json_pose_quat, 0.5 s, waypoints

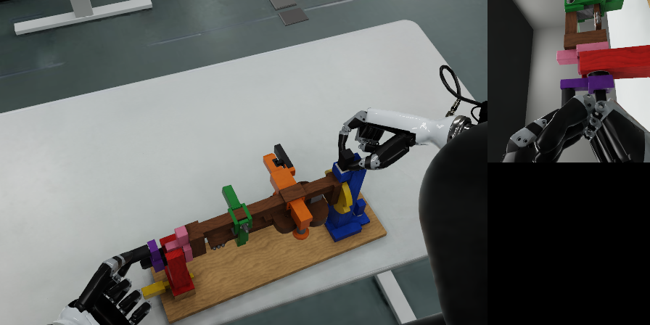R 391 -93 216, -14 96 -26, 99 14 -3, 16, tips -46 126 177, -52 167 196, -52 124 145, -72 130 134, -91 136 124. L 342 248 169, 86 -48 16, 19 2 -98, 16, tips 52 116 185, 55 169 196, 55 125 144, 76 130 135, 96 133 126. Camera -14 172 858, 56 -15 -82, -26 -97 0
{"right": {"position": [0.391, -0.093, 0.216], "rotation": [0.466, -0.527, -0.593, -0.393], "gripper": 0.016, "thumb": [-0.046, 0.126, 0.177], "index": [-0.052, 0.167, 0.196], "middle": [-0.052, 0.124, 0.145], "ring": [-0.072, 0.130, 0.134], "little": [-0.091, 0.136, 0.124]}, "left": {"position": [0.342, 0.248, 0.169], "rotation": [0.421, -0.299, 0.576, -0.634], "gripper": 0.016, "thumb": [0.052, 0.116, 0.185], "index": [0.055, 0.169, 0.196], "middle": [0.055, 0.125, 0.144], "ring": [0.076, 0.130, 0.135], "little": [0.096, 0.133, 0.126]}}

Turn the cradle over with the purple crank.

{"right": {"position": [0.391, -0.093, 0.215], "rotation": [0.467, -0.529, -0.592, -0.390], "gripper": 0.040, "thumb": [-0.046, 0.122, 0.179], "index": [-0.051, 0.177, 0.197]}, "left": {"position": [0.341, 0.247, 0.167], "rotation": [0.418, -0.298, 0.579, -0.634], "gripper": 0.042, "thumb": [0.052, 0.110, 0.185], "index": [0.055, 0.180, 0.196]}}
